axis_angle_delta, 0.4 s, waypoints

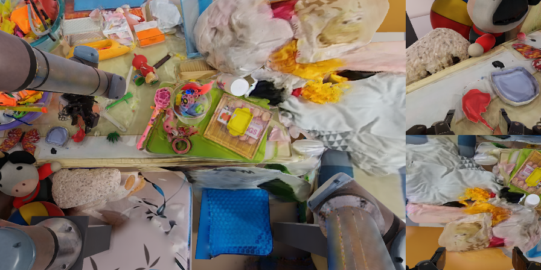R 376 -478 634, 49 -2 -87, -1 100 -2, 87. L 414 486 42, -55 33 -77, 52 86 0, 61. Camera 80 4 958, 31 0 -95, 0 -100 0

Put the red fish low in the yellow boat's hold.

right gripper: 8.8
left position: -1.6 0.9 -2.1; rotation: 0.19 0.98 0.03 0.2; gripper: 6.0
